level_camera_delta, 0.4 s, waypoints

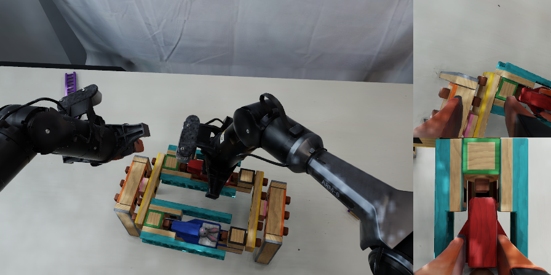R 3 590 320, -34 93 15, 22 -8 97, 21. L -149 522 322, 33 86 39, 91 -40 10, 35. Camera 758, 0 83 55, 100 0 0

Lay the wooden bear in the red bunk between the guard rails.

R501512502500500501479 L500500500500500500500
